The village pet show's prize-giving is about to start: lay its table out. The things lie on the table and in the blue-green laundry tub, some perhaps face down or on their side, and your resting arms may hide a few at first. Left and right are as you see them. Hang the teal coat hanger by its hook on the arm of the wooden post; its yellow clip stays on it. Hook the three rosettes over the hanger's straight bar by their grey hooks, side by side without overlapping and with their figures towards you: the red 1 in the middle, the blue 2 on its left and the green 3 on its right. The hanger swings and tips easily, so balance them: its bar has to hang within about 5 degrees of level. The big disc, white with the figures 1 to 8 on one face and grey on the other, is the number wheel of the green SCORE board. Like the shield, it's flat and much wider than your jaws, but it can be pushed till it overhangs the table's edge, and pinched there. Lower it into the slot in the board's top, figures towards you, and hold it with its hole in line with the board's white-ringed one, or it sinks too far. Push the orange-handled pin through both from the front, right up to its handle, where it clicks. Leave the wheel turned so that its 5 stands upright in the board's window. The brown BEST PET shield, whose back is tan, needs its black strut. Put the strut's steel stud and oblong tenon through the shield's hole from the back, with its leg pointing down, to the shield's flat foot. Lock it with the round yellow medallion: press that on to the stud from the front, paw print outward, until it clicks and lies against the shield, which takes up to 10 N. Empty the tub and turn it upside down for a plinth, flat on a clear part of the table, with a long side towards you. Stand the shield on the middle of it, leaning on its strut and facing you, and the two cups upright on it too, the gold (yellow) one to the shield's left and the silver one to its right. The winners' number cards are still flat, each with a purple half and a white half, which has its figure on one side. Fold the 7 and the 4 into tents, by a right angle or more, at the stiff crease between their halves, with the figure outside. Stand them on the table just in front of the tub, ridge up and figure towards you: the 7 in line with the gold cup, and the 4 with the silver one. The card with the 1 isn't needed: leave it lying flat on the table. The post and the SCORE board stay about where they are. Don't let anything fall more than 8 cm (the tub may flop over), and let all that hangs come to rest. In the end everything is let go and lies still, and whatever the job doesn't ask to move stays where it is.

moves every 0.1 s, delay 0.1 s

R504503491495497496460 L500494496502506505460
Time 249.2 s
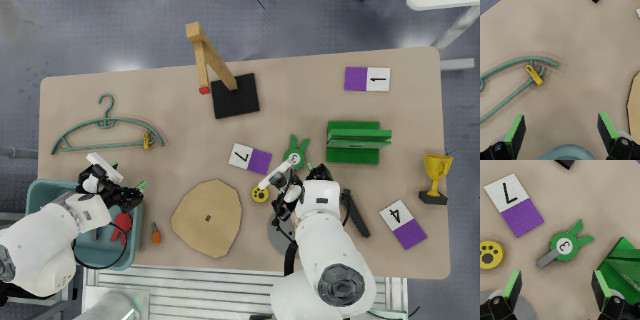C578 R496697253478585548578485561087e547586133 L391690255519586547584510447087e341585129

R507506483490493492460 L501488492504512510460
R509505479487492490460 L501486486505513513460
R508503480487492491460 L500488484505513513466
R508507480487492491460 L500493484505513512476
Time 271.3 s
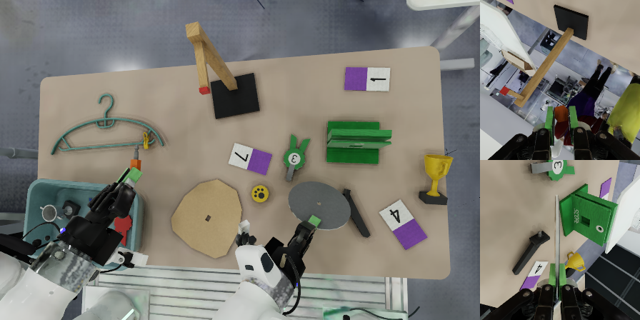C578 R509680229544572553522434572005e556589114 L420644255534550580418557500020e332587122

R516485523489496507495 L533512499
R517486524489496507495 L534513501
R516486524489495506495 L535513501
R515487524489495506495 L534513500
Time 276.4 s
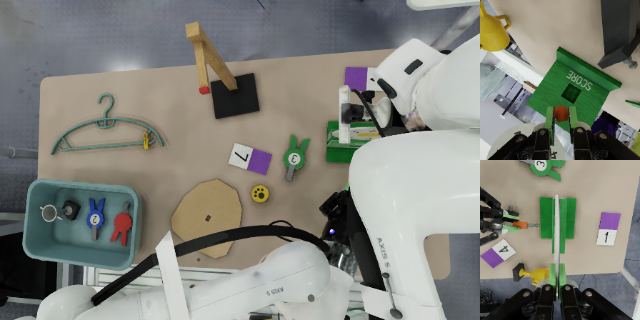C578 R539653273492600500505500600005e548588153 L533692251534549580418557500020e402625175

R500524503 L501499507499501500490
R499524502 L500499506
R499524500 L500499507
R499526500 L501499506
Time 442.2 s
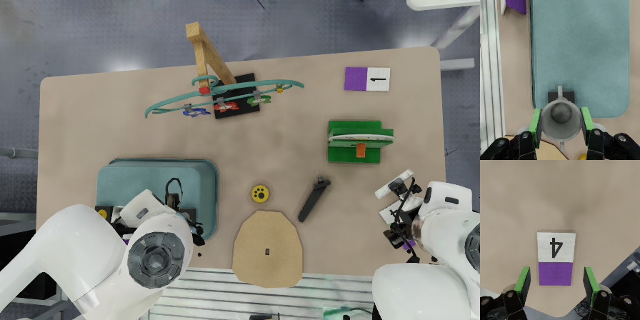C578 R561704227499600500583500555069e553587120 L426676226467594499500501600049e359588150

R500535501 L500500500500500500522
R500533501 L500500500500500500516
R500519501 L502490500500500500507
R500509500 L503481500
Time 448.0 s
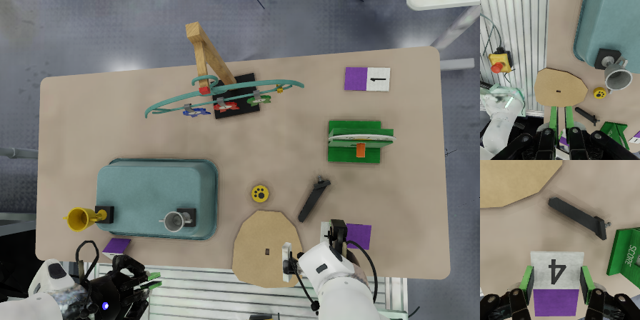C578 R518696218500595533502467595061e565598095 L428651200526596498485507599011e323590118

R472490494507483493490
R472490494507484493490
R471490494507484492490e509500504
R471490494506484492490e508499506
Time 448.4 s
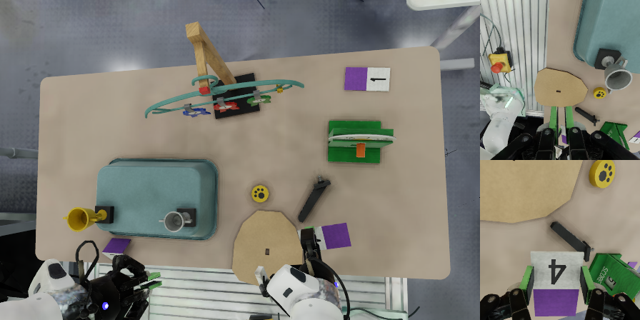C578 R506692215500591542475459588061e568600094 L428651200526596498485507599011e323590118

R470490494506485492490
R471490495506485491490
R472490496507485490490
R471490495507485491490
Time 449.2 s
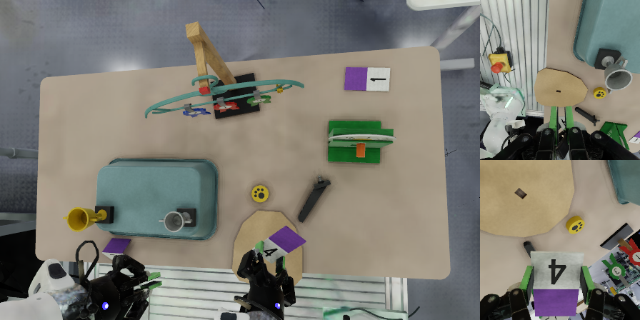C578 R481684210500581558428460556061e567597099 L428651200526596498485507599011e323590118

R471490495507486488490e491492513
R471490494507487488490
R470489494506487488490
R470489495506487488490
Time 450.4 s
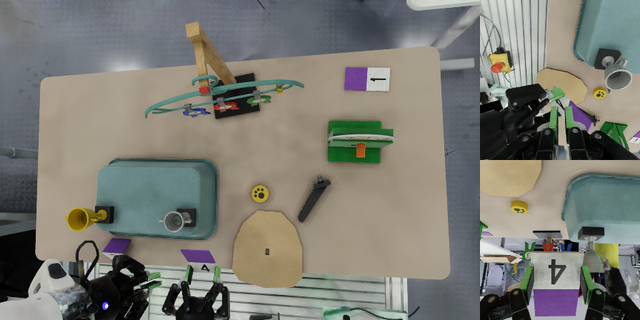C578 R446673202500562578400502498061e550589113 L428651200526596498485507599011e323590118

R484492498504494491490
R480493496505494491490
R488496499502497495490
R492496500502498496490
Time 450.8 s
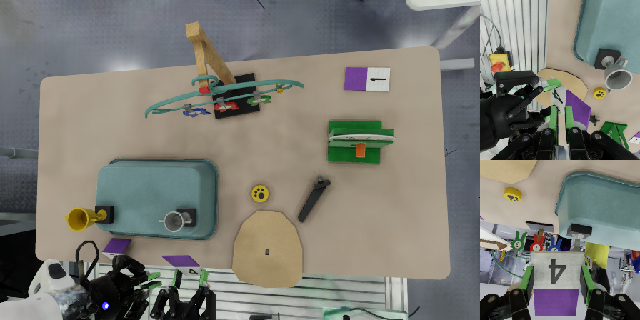C578 R439671200501559581401514491061e545588117 L428651200526596498485507599011e323590118

R492495499502497496490
R490495497503497496490
R491497499502497496490
R493497500502498496490
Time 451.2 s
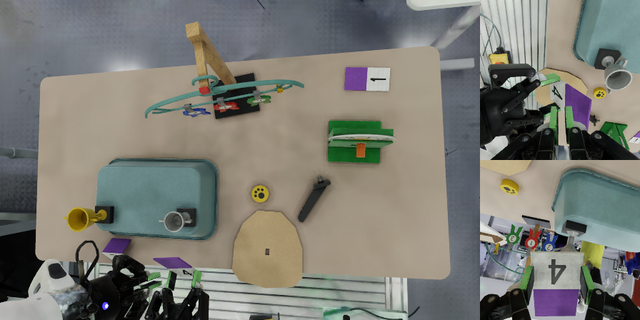C578 R436670200500556583403520487061e543587119 L428651200526596498485507599011e323590118

R492496499502498497490
R492496499502498497490
R494497499502498497490
R497498500
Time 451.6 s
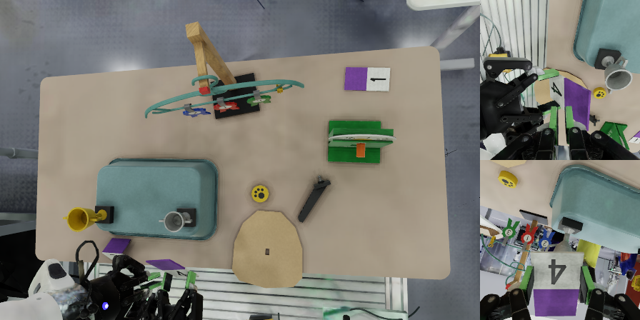C578 R434669199500555584405525484061e541587120 L428651200526596498485507599011e323590118

R498498501
R499498500
R499498500
hold
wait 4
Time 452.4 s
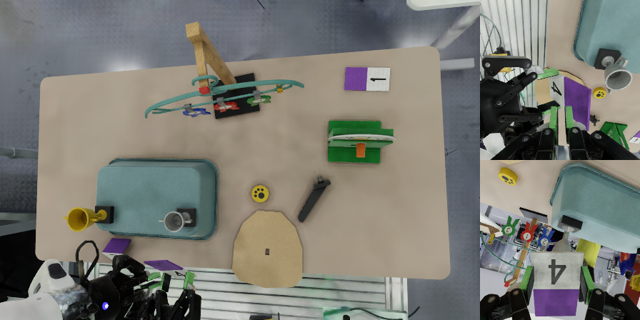C578 R433669199500554584405526484061e541587121 L428651200526596498485507599011e323590118

L500506509
L500512518501500499500
L501516523
L502515520
L503515515
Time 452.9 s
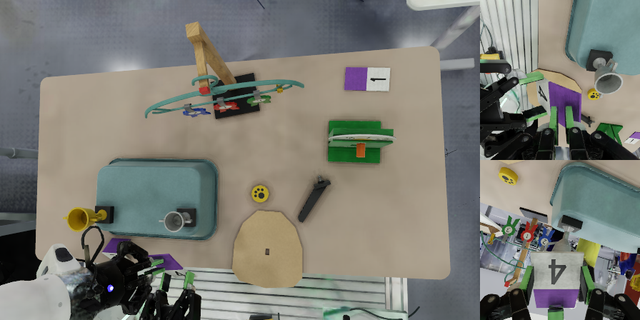C578 R433669199500554584405526484061e541587121 L428655206527596499484506599011e325589120

L503518513
L503512508
L503511503
L504510501
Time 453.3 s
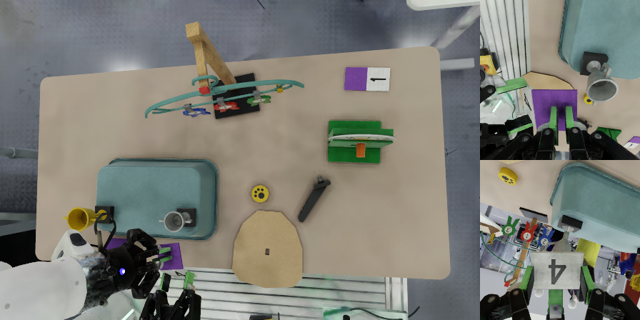C578 R433669199500554584405526484061e541587121 L429661210527596499484506599011e328588123

L504515501
L504510501
L503506500
L503505498
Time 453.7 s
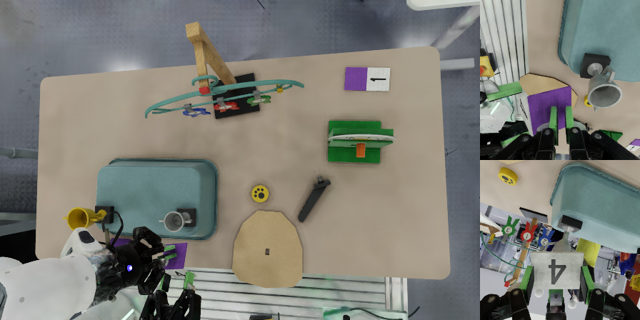C578 R433669199500554584405526484061e541587121 L430665211527596499484506599011e329587124

L504508497
L504508496
L504508497
L503507497
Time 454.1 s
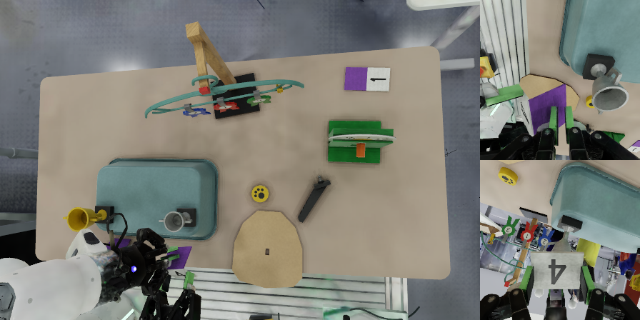C578 R433669199500554584405526484061e541587121 L431668210527596499485506599011e330587124

L503505499
L502502499
hold
hold
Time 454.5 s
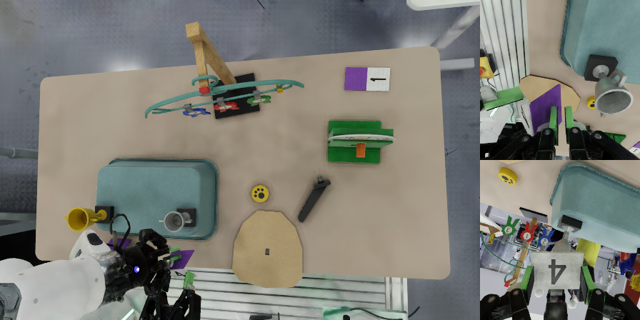C578 R433669199500554584405526484061e541587121 L431669209527596499484506599011e330587124

R498515499500502503490 L499497506499500500534
R495530497500504507490 L497493513499500500534
R493541496500505507490 L495491518499500500532
R495527498501503505490 L497494513500500501523
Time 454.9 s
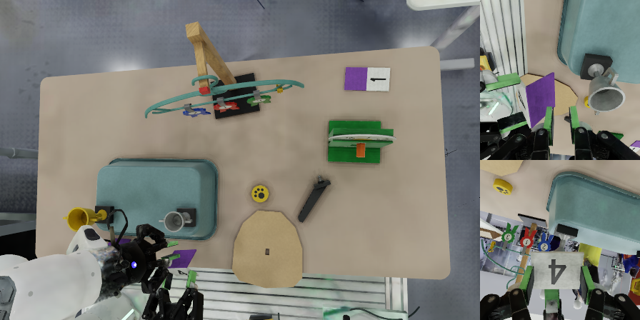C578 R432676198500554584403520487061e537587124 L430667212528596498484506599026e330587126

R495523498501503505490 L504501506503505501515
R495528496501504507490 L511505503505509500506
R494540495500505507490 L514507504505511499500
R494528499500503505490 L509506504504507500500
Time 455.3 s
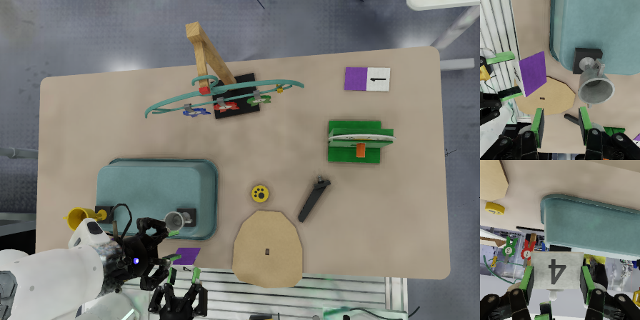C578 R430688197500553585401512493061e530588133 L433667215528596500493502600046e332586128

R494524499501503505490 L509505504504507500500
R495527496501504506490 L511505503505509500500
R494539494501505507490 L514507503506510500500
R494527498500503505490 L509506504504507501500
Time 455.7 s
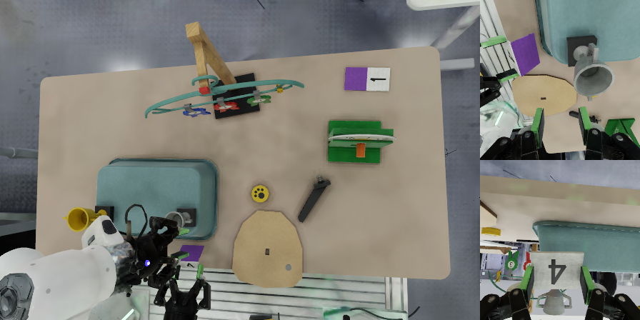C578 R429698196500552585400505498061e523590142 L436669215528596502503497600046e334586130

R496516500 L512506504505510501500
R499512499 L517508505508515501500
R500517498 L524511506510517501500
R501520500 L523511506509517501500
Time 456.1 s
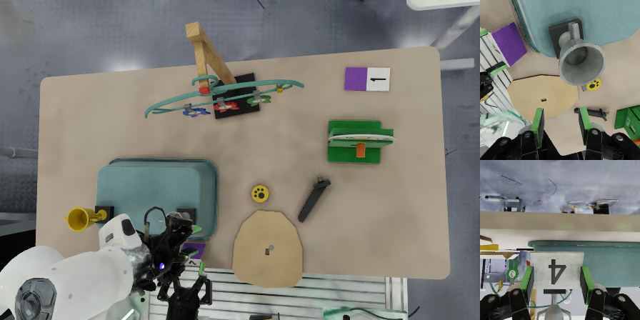C578 R427707195500552585400500500061e516594150 L443673217528596507523486596046e337585133

R500511501 L520509507509516501500
R499504500 L520509507509516502500
L522511505509516502500
L523510506509517502500
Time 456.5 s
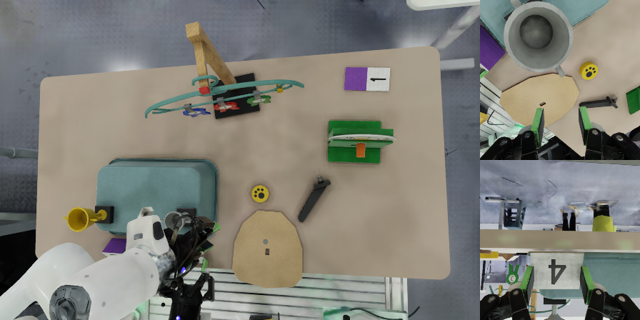C578 R427711196500552585400500500061e513596153 L452677219529595513545475585046e343585138

L522510507510517503500
L521510506510516503500
L522509506509516503500
L521510506509516503500
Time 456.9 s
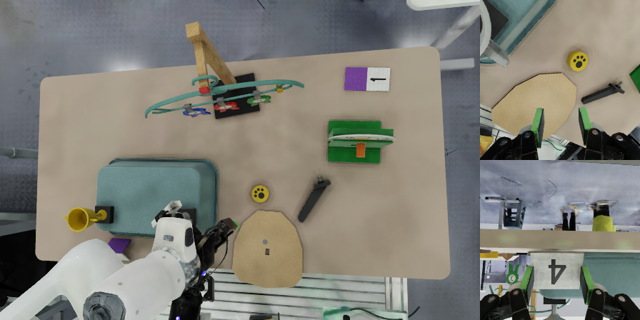C578 R427711196500552585400500500061e513596153 L461681221529594519566466567046e350586142

L521510507509516504500
L522510506510516504500
L523509506510516504500
L522510507510516504500
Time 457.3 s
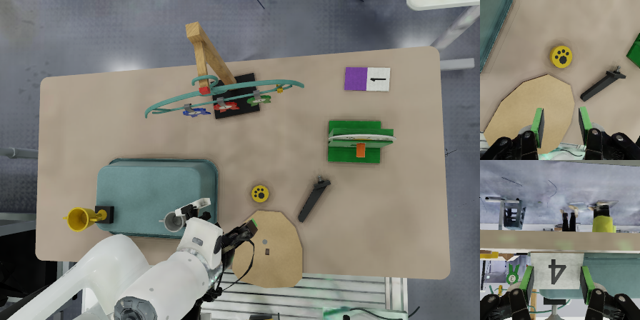C578 R427711196500552585400500500061e513596153 L469685223529593524581463545046e357587147

L522510506509515505500
L522510507509515505500
L522509506510516506500
L522510506510516505500
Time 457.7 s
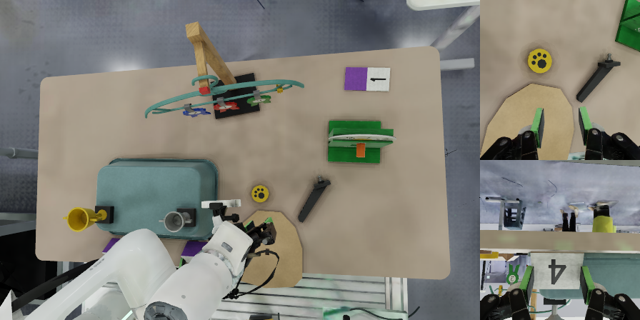C578 R427711196500552585400500500061e513596153 L478689225529591530592465519046e365589151

L522510507510515506500
L522510507509515506500
L522510507509515507500
L522509506509515506500
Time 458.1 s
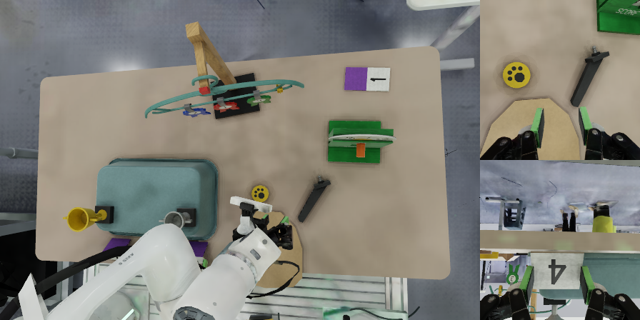C578 R427711196500553585400500500061e513596153 L486693227529589535596471496046e371592155

L522510507510515507500
L522510507510515507500
L514506505506508504500
L512504505505507504500
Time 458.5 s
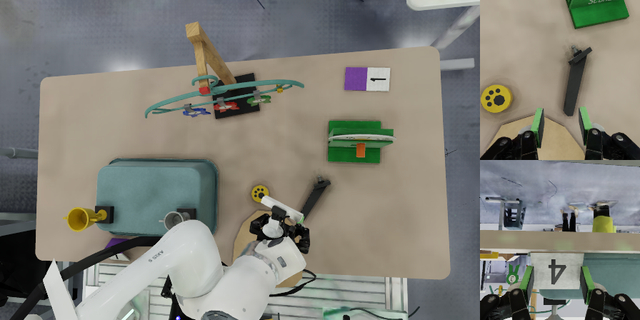C578 R427711196500553585400500500061e513596153 L495698229528587540594483471046e379597158

L510504505506509505500
L514506504506509505500
L509506503504505503500
L506502504504504502500
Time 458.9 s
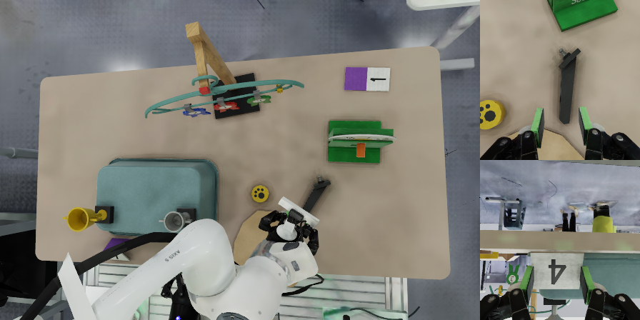C578 R427711196500553585400500500061e513596153 L500700230528586543591491459046e383599160

L505501504504504502500
L508503503503505503500
L508504504503505503500
L507503504503504503500
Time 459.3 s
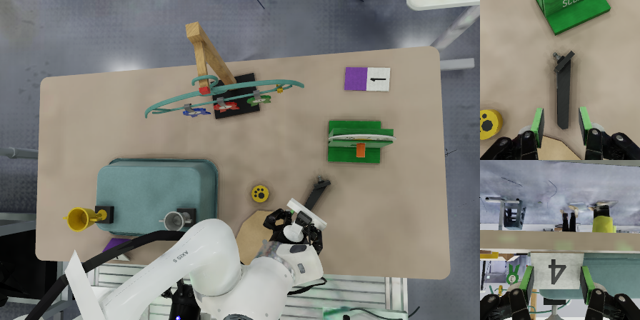C578 R427711196500553585400500500061e513596153 L502700230528585545588495453046e385601161

L507503502504504503500
L505503502503503502500
L503501503
L500500503
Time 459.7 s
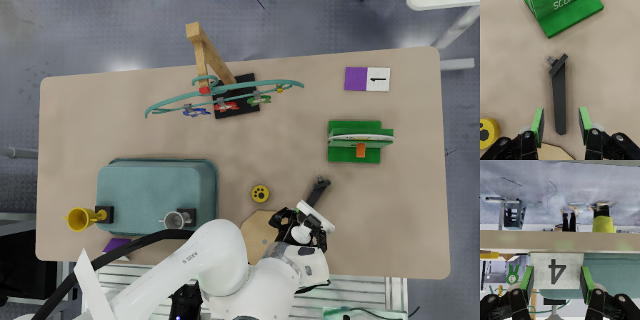C578 R427711196500553585400500500061e513596153 L504702231528584546586500449046e387602161

hold
hold
hold
R500500500500500500519 L502515505
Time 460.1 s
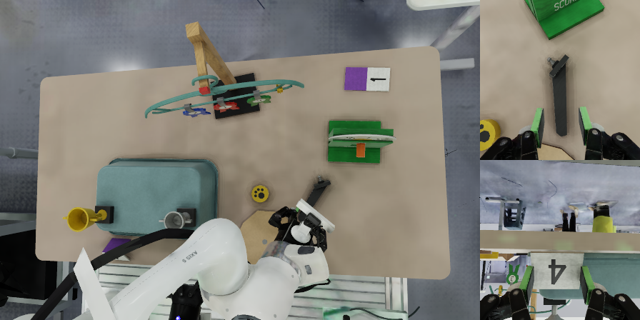C578 R427711196500553585400500500061e513596153 L504701231528584546586500449046e388603162

R500500500500500500519 L504529508
R500500500500500500519 L505525506
R500500500500500500513 L505518505
L502512505
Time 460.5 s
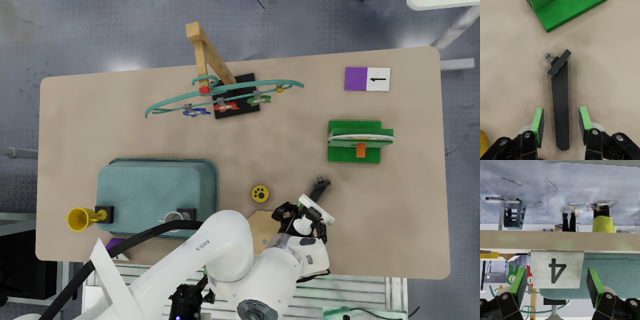C578 R427711196500553585400500500078e513595153 L505711233528584546586500448046e392607164

R500491495 L502516505
R500483492 L503513503
R500479490 L502504502
R502488494 L500500501
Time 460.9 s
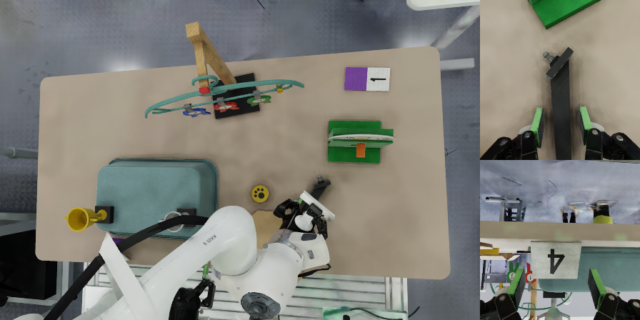C578 R427708194500553585400500500080e515595151 L506716235528584546586500448046e394609165

R502495497
R501494498
R501490496
R501490496
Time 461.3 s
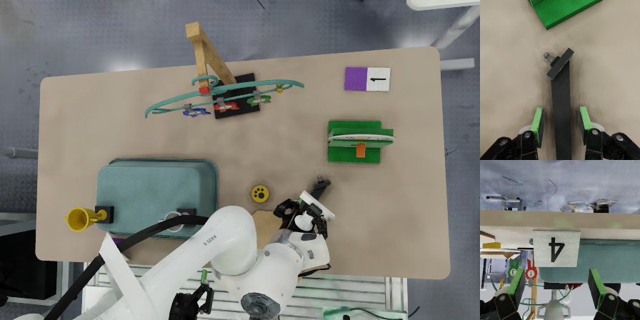C578 R427704192500553585400500500080e517593147 L506716235528584547586500449046e394609165

R502493496
R502494497
R501493497
R501494498
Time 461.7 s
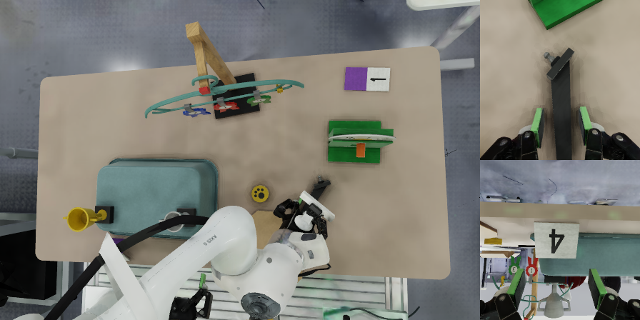C578 R427701190500553585400500500080e519592145 L506716235528584547586500449046e394609165

R501497499
hold
hold
hold
R505502498502507505460 L501500500500499500460
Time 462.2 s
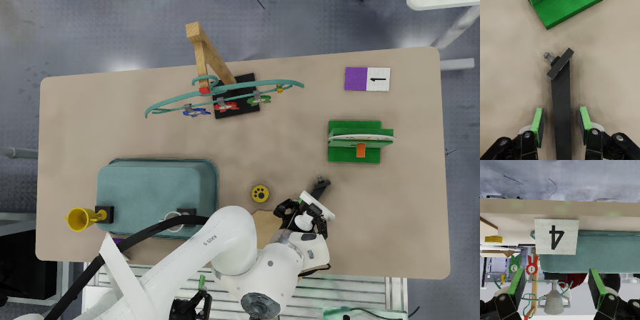C578 R427700190500553585400500500080e519592144 L506716235528584547586500449046e394609165

R509505496505513509460 L501500500500499500460
R510507493506515510463 L500500500501500501460
R508508493506515511473 L499500500500500500465
R508505496507515511483 L499500500500500500475
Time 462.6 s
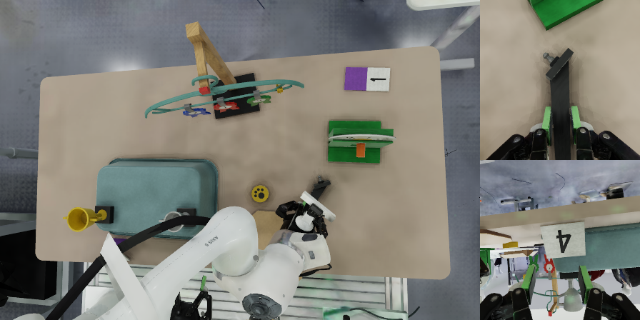C578 R431702188509548587402487517052e514594147 L506716235528584547586500449023e394609165

R508505495507514510493 L500500500500500500479
R508507494507514511500 L500490499500500500479
R509506495508514511500 L500480499500500500479
R509506495509514511500 L499473500
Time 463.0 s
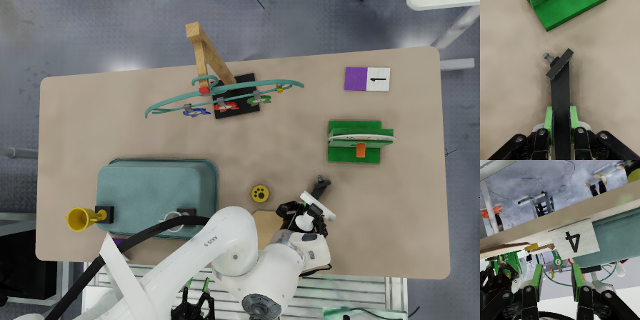C578 R434704187518543588410471533040e508598150 L506715235528584547586500449021e394609165

R508506494509513511500 L498474500
R507505495508511509500 L487478502504500500490
R506503496507509507500 L477478505508500499490
R505504496507509507500 L469477506511499498490
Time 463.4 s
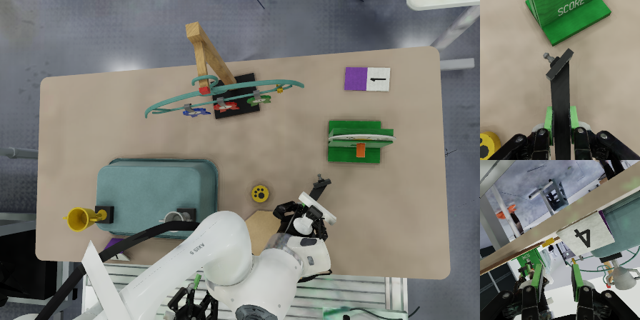C578 R438706185530535589425452544040e500603152 L504703236528582551586502449021e389604162

R503502498504505505500 L481486503506500499490
R503503498504505504500 L483487504506500499490
R505502497506506506500 L480483506508500499490
R507504496508508507500 L471475507511499498490
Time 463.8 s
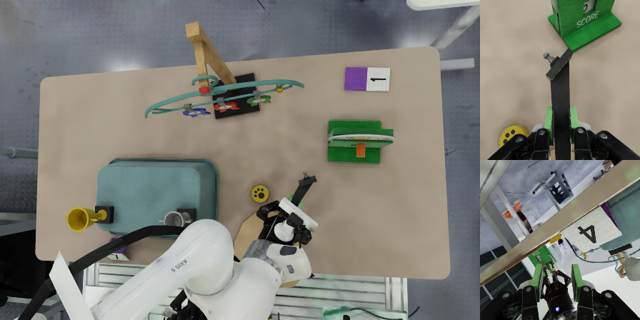C578 R440707184535532588433443547040e497605152 L495697238529575559586507450021e382598158

R503504497505505504500 L481483502507500499490
R503502498505505504500 L483487503507500500490
R504502497507507507500 L479485507509499499490
R506504495508508507500 L471475508511499498490
